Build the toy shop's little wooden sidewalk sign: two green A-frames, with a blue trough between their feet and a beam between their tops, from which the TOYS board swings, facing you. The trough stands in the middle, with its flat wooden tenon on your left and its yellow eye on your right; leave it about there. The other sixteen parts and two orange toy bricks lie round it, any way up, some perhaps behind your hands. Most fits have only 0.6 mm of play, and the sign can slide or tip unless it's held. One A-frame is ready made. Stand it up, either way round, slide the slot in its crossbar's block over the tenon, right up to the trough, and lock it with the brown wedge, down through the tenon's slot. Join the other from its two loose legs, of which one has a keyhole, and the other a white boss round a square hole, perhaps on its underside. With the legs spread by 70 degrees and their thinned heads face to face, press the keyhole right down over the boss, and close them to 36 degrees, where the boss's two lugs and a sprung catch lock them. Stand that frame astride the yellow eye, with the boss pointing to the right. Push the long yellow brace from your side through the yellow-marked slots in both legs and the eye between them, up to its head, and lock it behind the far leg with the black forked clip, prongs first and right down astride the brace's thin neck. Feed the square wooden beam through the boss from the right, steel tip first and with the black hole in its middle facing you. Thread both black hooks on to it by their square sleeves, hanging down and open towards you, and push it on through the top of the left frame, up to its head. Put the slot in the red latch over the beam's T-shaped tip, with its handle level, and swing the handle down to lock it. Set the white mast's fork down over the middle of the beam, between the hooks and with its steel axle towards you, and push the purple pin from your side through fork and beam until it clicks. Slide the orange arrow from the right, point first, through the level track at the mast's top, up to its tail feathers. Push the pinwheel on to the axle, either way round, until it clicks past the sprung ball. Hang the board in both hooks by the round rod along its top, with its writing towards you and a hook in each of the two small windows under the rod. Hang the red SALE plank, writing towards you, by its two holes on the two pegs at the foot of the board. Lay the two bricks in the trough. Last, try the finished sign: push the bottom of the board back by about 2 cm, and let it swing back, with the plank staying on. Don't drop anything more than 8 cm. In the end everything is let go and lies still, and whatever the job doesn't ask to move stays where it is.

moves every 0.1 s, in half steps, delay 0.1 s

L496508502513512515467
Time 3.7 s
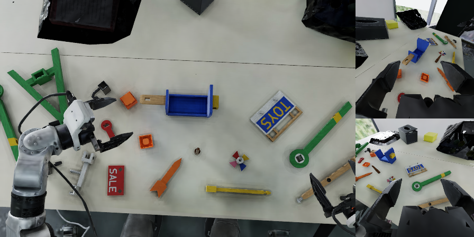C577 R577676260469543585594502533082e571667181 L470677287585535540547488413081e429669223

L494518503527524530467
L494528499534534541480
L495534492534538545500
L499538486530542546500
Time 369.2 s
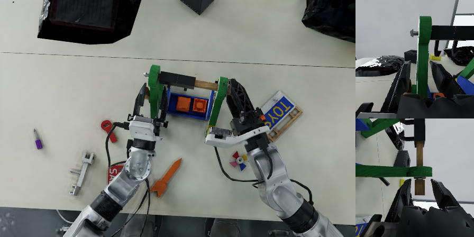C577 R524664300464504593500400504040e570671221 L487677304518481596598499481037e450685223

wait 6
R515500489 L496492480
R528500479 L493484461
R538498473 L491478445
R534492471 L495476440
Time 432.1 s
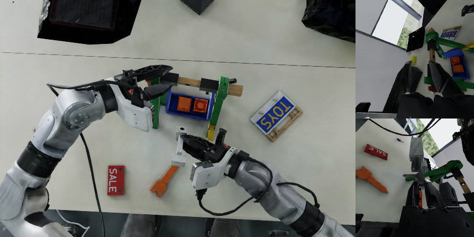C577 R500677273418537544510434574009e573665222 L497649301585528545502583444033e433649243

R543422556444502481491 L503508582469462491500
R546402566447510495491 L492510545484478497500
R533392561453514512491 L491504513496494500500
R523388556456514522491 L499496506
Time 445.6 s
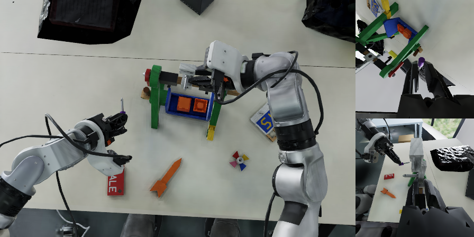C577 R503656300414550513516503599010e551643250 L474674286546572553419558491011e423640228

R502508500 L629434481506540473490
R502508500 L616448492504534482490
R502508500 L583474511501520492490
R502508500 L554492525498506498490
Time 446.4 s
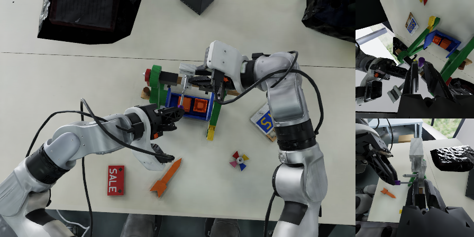C577 R503656300414550513516503599010e551643250 L501663286567562541429570512011e433647244

R502508500 L506492501
R502508500 L506492499
R502508500 L506492499
R502508500 L506490499
R502508500 L504492500
R502508500 L504494500
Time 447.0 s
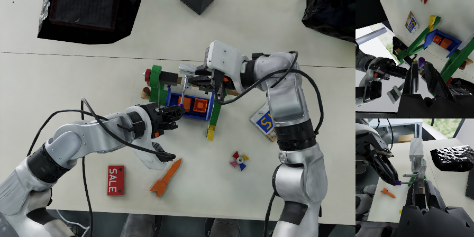C577 R503656300414550513516503599010e551643250 L502662286567562541429569512011e434647245

R502508500 L502496500
R502508500
R502508500
R502508500
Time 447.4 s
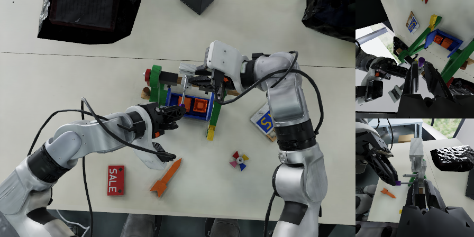C577 R503656300414550513516503599010e551643250 L502662286568561541430570512011e434647245

R502508500
R502508500 L504500500500500498490
R502508500 L506500501498500496490
R502508500 L506500501
R502508500 L502502502
R502508500
R502508500
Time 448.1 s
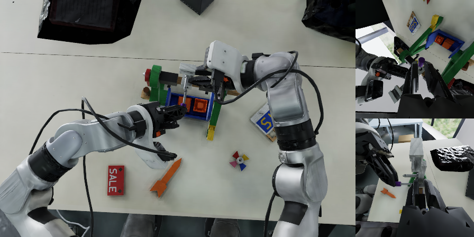C577 R503656300414550513516503599010e551643250 L503662287569560540431571512011e434648245

R502508500
R502508500
R502508500
R502508500
R502508500
R502508500
R502508500 L498504500
R502508500 L498506502498500500490
R502508500 L498504502
R502508500
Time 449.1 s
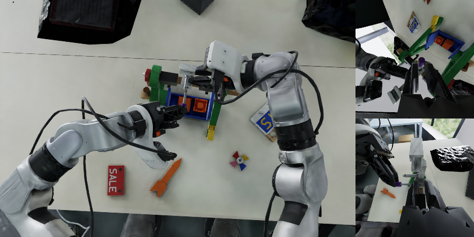C577 R503656300414550513516503599010e551643250 L502662287569560540431572511011e434648245

R502508500 L500500502
R502508500
R502508500 L501498506
R502508500 L503498512
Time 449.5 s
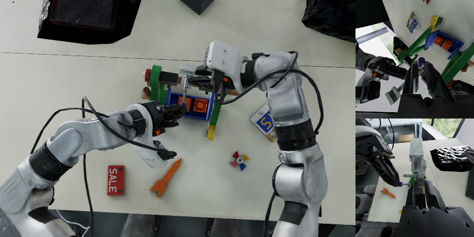C577 R503656300414550513516503599010e551643250 L502663287569561540431571510011e435648245

R502508500 L502498518
R502508500 L500498522
R502508500 L498498522
R502508500 L500498524502498502490
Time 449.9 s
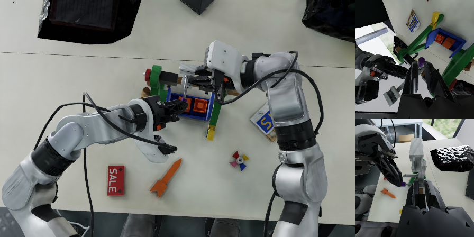C577 R503656300414550513516503599010e551643250 L503663290569561539431572511011e436648247

R502508500 L500498524
R502508500 L500498526
R502508500 L498496518
R502508500 L498496518
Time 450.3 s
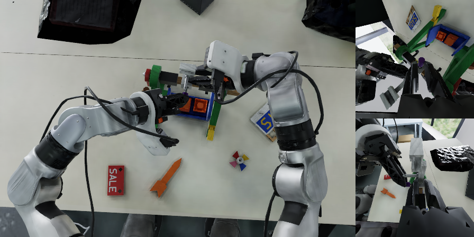C577 R503656300414550513516503599010e551643250 L504663293569561539431571511011e438648248

R502508500 L498496518
R502508500 L497496516
R502508500 L495496516
R502508500 L496496518502496500490
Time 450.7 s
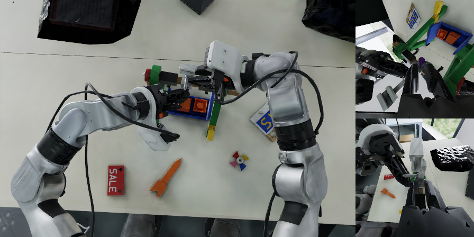C577 R503656300414550513516503599010e551643250 L504663295569561539431571511011e440647250

R502508500 L495496516
R502508500 L495496510
R502508500 L495496508
R502508500 L495496508
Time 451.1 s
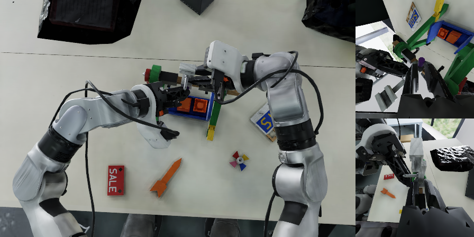C577 R503656300414550513516503599010e551643250 L504662296570560539431572511011e440647250

R502508500 L495496508
R502508500 L495496508
R502508500 L497496508
R502508500 L497496508
R502508500 L497496506
R504508498 L497496506
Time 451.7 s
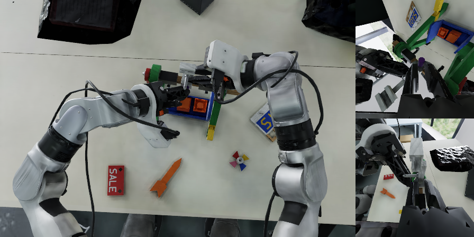C577 R503656301414550513517502599010e551643250 L504662296569561539431571511011e440647250

R504508498 L496496504
R504508498 L496498504
R504508498 L498498502
R504508498 L500498498500500500490
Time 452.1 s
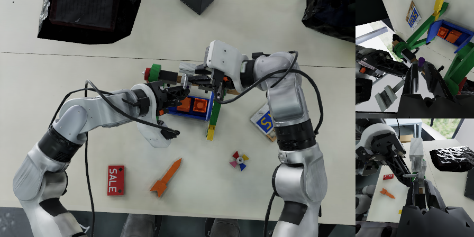C577 R503656301414550514517502599010e551643250 L504662296569561540431571511011e440647250

R504508498
R504508498 L500498496
R504508498 L500498496500502500516
R504508498 L500498498500502500516
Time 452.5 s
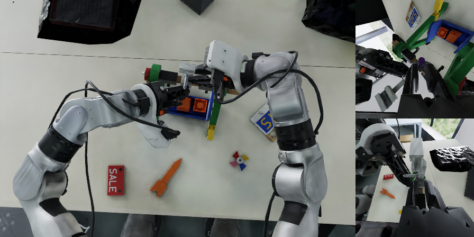C577 R503656301414550513517502599010e551643250 L504662296569561540431571511011e440647250

R504508498 L500500498500502500513
R502508500 L505500490500506500500
R502508500 L505500490
R502508500 L505500492
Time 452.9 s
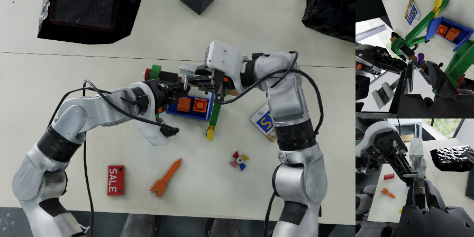C577 R503656300414550513516503599010e551643250 L503662297568561541430571510024e440647250

R502508500 L503500494
R502508500 L504502496
R502508500
R502508500
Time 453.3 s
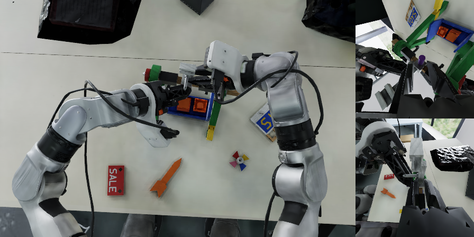C577 R503656300414550513516503599010e551643250 L503662296568561540430571511024e440647250

R502508500
R502508500
R502508500
R502508500
R502508500
R502506500
R502504500
R502504500
R502504500
R502504500498502498524
R502504500498502498524
R500500498500500500518
R496490498
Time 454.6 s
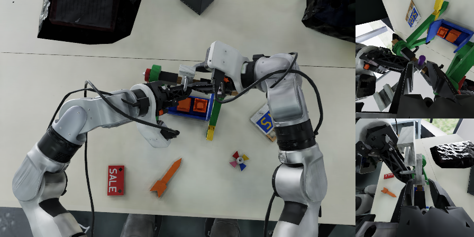C577 R504658300415552513518506598031e551643250 L504662296569561540431571511024e440647250

R496490498
R496492500
R496492500
R498494500
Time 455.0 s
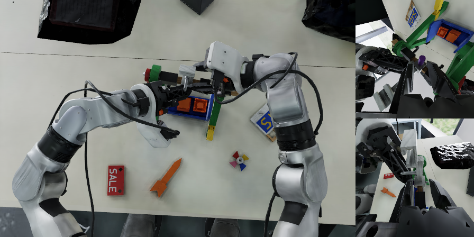C577 R503657300415552513518504598032e551643250 L504662296569561540431571511024e440647250

hold
hold
hold
L490492483
L481486464
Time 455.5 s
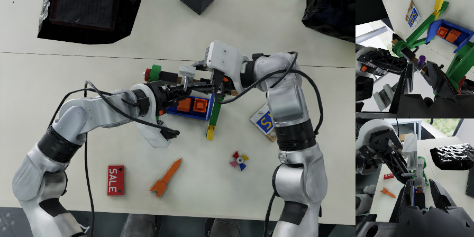C577 R503657300415551513518504598032e551643250 L503662296569561540431571511024e439647249

L474480450
L475476446
R518490496 L479492444499506508520
R534480493 L483508439495512516520
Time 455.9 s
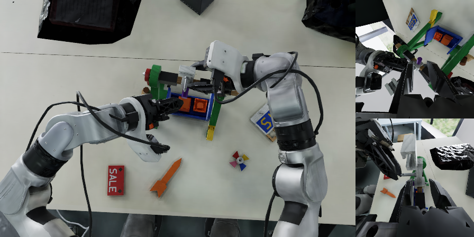C577 R504657300415551513518504598032e551642250 L499660288568561540430571511028e434646245

R545472492 L484544433491524533512
R545470490 L481570425486532547500
R530480493 L479590422483538556500
R514492499 L479592420483540556500
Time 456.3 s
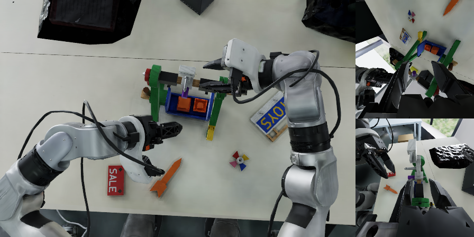C577 R511652299415551513518504598032e554641249 L497667277559576528420556519043e432645243

L479596422481542558500
L481596423483542558500
Re508490495 L481594425485542558500
Re508490495 L476590430489542559500
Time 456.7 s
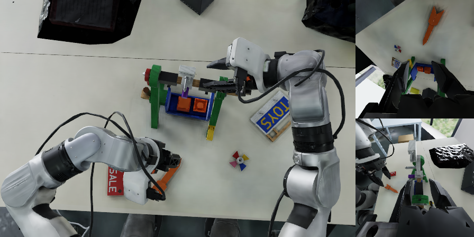C577 R512652299415551513517504598032e555640249 L495682263536593507412532536043e437646248

L471578444495540557500e543498530
R500504500 L468568455501538552500e542492526
L469550471501526538500
L478538476498516526500
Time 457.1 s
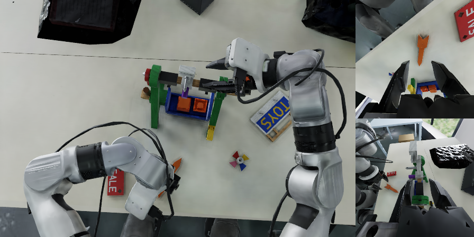C577 R511651299415551513517504598032e555639248 L493695253508600499418507557043e445647253

L483518493501506514500
L490508497501502508500e504488504
L492504501e500484502
L494504501
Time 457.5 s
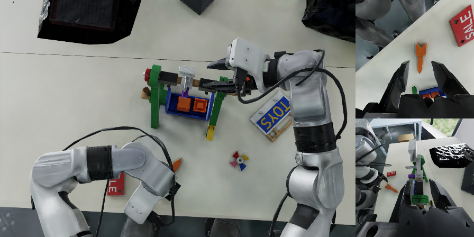C577 R512652299415551513517504598032e555639248 L491698251501600499420501560043e447647254

L494506501
L494504503
L496502502
hold
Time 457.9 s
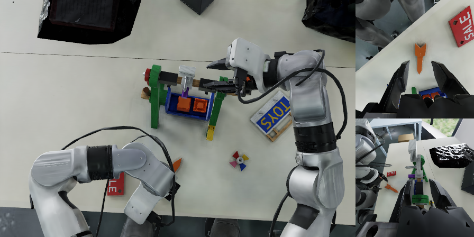C577 R512652299415551513517504598032e555639248 L490698251500600499420501560043e447646254

hold
hold
hold
L498514500
L494528499
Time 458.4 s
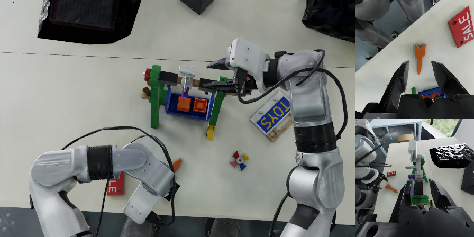C577 R512652299415551513517504598032e555638248 L490698251499600499420500560043e447646254

L494538499
L498536498e504502502
L500530498e508496503
L498520498
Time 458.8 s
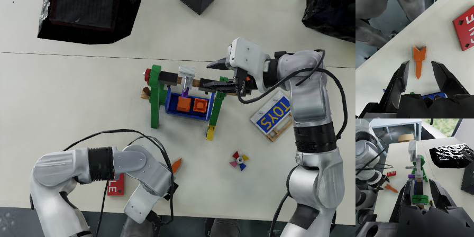C577 R512652299415551513517504598032e555638248 L489704251499600499420500560043e447648254

L500518496
L502516496
L502520496
L502520496
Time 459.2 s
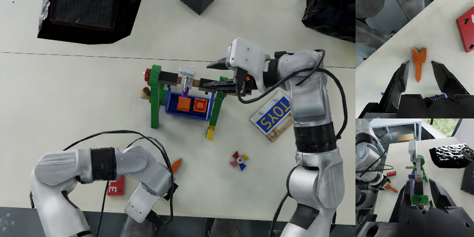C577 R512652299415551513517504598032e555638248 L489707251499600499420500560043e447648254

L502520498
L502514498
L500508496
L500504496e504494504
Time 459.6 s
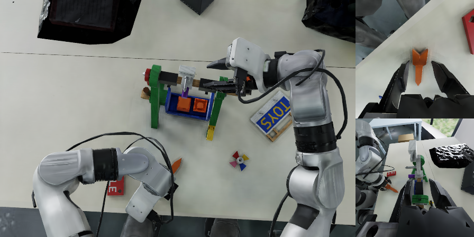C577 R512652299415551513517504598032e555638248 L489709252499600500420500560043e448650254

L501504494e504494504
L500502496
L499502494
L502500496
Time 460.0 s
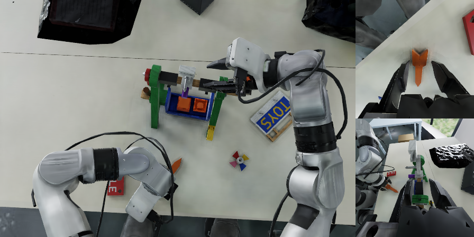C577 R512652299415551513517504598032e555638248 L489709252499600499420500560043e448649254

hold
hold
L502500498500502500460
L500500500500502500460
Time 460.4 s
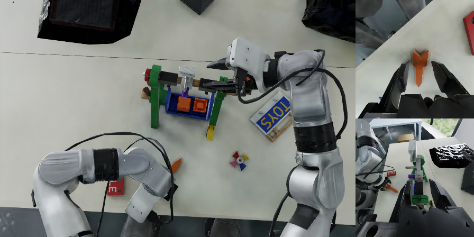C577 R512652299415551513517504598032e555638248 L489710251499600499420500560037e448649254

L500500500500502500469
L500500502502500500473
L500500502502500500473
L500500502502500500473
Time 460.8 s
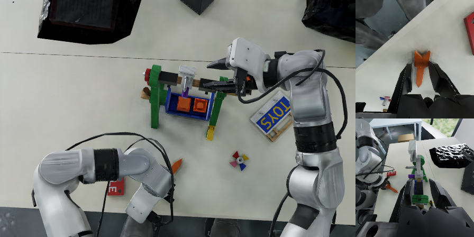C577 R512652299415551513517504598032e555638248 L490710251499600499420500560027e448649254

hold
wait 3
L500474500
L500446500
L520438500495490484490
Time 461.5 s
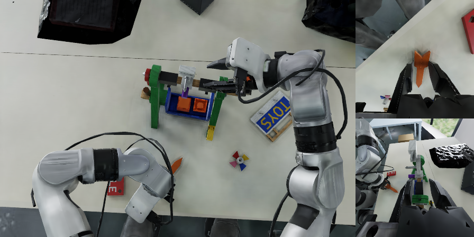C577 R512652299415551513517504598032e555638248 L489707252499600500421499561027e448648254

L540448500489484471490
L555458509488476455490
L564460518489472447490
L557460531491466443490
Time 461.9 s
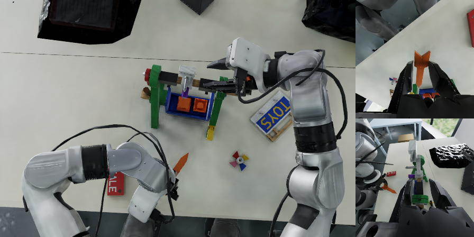C577 R512652299415551513517504598032e555638248 L495698252517599496417516553027e444644253

L552456540495466442490
L532456547497464442490
L520458548497464442490
R529496467522492502493 L515470551499462444490
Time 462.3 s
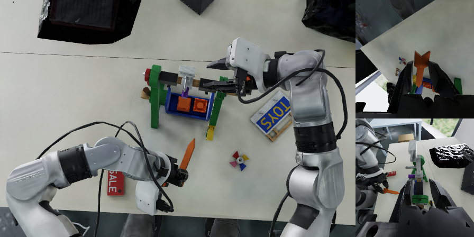C577 R512652299415551513517504598032e557639247 L502692258549587498418547534027e437645248

R559494435542486502493 L516480551501460446490
R551506399547482504500e619538397 L525484552504456449490
R512516381543476506500e593530389 L533482553504454451490
R488550391524496518500 L539478551504454451490
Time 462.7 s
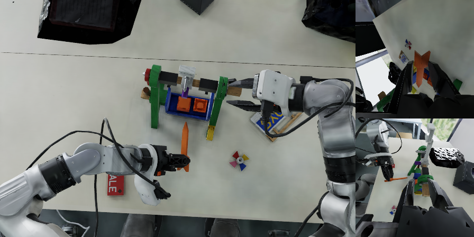C577 R523655288415549520515486598026e571645235 L504690266572569512430570513027e431649241

R478574410512514527500 L537476553504452451490
R474568432507534534500 L530472550502450454490
R475558444507544536500 L526468548500448454490
R473534462506546542500 L516462547500448456490
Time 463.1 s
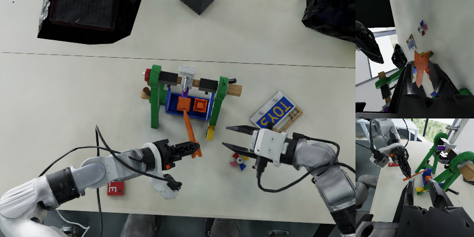C577 R522672272413537532529486595026e581651216 L510688273581548534451587494027e431656238

R470516475504546546500 L510460545500448456490
R475506492502544546500 L501468532502466472490e509538483
R482512496494542545500 L499480516503484488490
R488520499488542543500 L497486508506496497490
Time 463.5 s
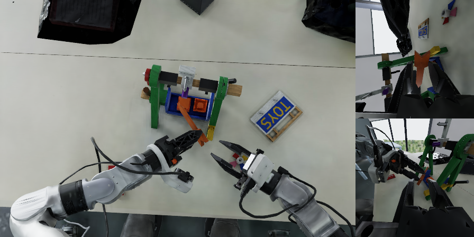C577 R518676269419514557557499582026e580659205 L511684279578532553473595482027e433664236

R492526499484542542500e464570457 L500492502
R494528499481540538500e460566457 L502494498
R496526498483536534500 L502496498
R498520498488524521500 L502496498
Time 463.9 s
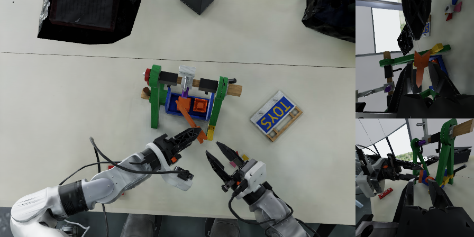C577 R517679270435501576574523564026e574670199 L511683280578531555474595483027e433664236

R495516492491514515500
R497514492494506505500
R495510490
R497508490
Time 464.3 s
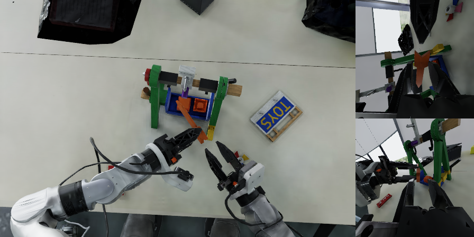C577 R517681271442499581577531556026e571674197 L511682279578531555474595484027e433664235

R495506490
R495506490
R495506488
R497504490
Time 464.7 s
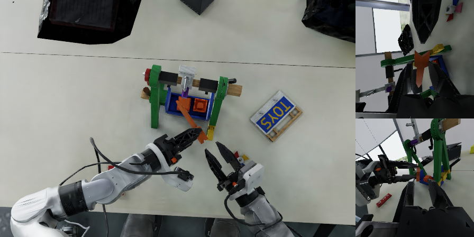C577 R517682271442499581577532555026e571674197 L511682279578531555474595484027e433664235

R497498494
R498498498
hold
hold
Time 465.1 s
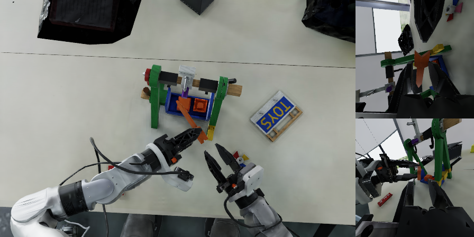C577 R516682270442499581577532555026e571675197 L511682279578531555474595484027e433664235

hold
R491500511502500502500
R482498522504500504500
R478500528
R482506526
R486506523
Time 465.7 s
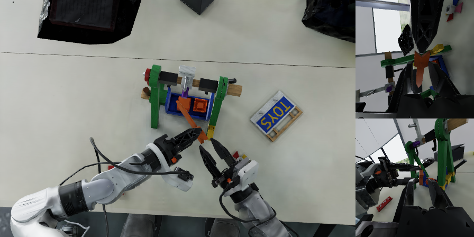C577 R513680273442496581576532556026e568677199 L511682279578531555474595484027e433664235

R491506515500500498500
R493506513
R493504513
R491500515
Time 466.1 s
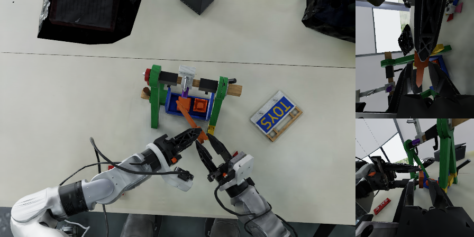C577 R511681276442496581576532556026e567679202 L511682279578531555474595484027e433664235

R491502515
R491502517
R493504513
R497504508
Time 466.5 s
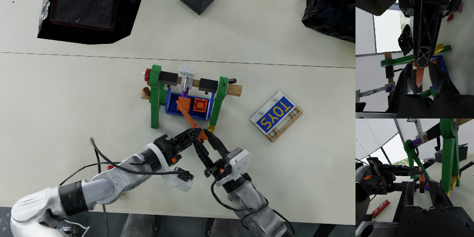C577 R510681278441496581576532557026e566680204 L511682279578531555474595484027e433664235

R500504504
hold
hold
R500500502500502500474
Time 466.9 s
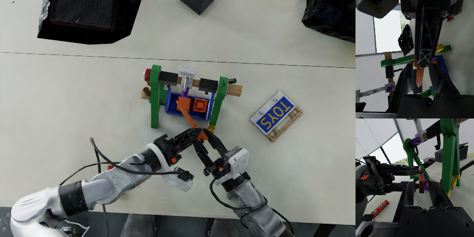C577 R510681279441496581576532557026e565680205 L511682279578531555474595484027e433664235

R500500502500502500474
R500500502500500500487
R498498500500498500492
R498498500500500500492
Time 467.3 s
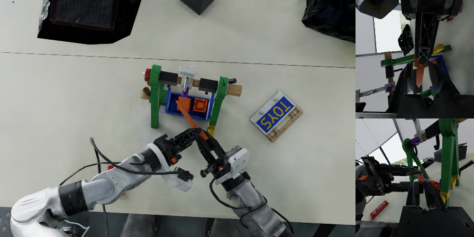C577 R510681279442496581577532556009e565680205 L511682280578531555474595484027e433664235

R498498498500500500492
hold
hold
hold
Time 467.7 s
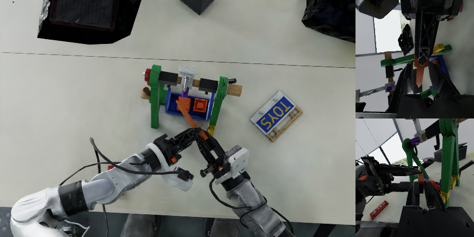C577 R510681279442497582577532556009e565680205 L511682280578531555474595484027e433664235

hold
L500502500500500500514
L500502500500500500513
L500502500500500500511
